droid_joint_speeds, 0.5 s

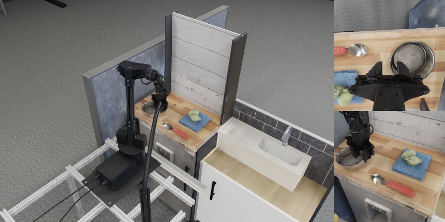R joints 20 10 31 5 47 20, 264 96 50, 0 0 -100, 8 100 0, 34. Camera -513 -596 902, 59 49 -64, 64 -77 0

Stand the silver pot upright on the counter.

[0.01, 0.05, 0.03, 0.01, -0.08, 0.00, 0.40]
